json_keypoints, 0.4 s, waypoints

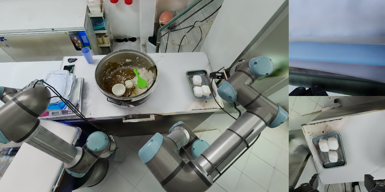R 372 -366 431, 47 -1 -88, 1 100 0, 87. L 322 891 75, 40 -6 -91, -91 -15 -39, 67. Camera -141 33 1090, 47 2 -88, 8 -100 2
{"right": {"points": [315.0, -364.5, 536.7, 371.3, -419.2, 431.3, 372.4, -311.9, 430.8]}, "left": {"points": [273.8, 897.9, 184.6, 282.7, 883.9, 58.0, 361.7, 897.1, 92.0]}}

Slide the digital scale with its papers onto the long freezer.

{"right": {"points": [315.0, -364.5, 536.7, 371.3, -419.3, 431.3, 372.4, -311.9, 430.8]}, "left": {"points": [288.5, 849.4, 188.6, 297.9, 833.5, 62.5, 376.0, 845.2, 96.1]}}
